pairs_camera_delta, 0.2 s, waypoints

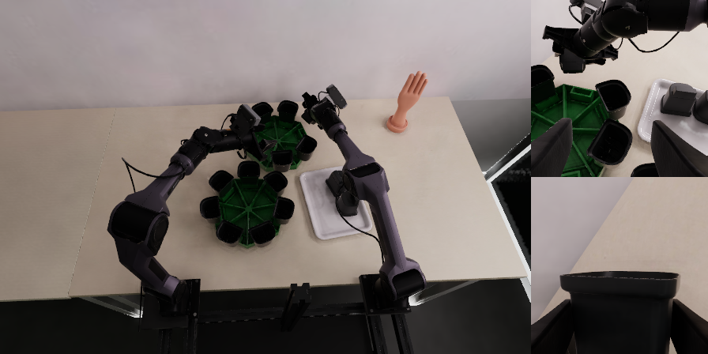R 188 -242 1203, 3 -19 98, 62 78 14, 69. L 3 -121 935, 73 -16 66, 53 75 -40, 62. Camera 1010, -1 -50 -86

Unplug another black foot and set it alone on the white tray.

R: position x=+0 y=+0 z=-1 rotation rx=+0.0 ry=+0.1 rz=+0.1 grip=-17 | L: position x=+0 y=+0 z=+0 grip=+1
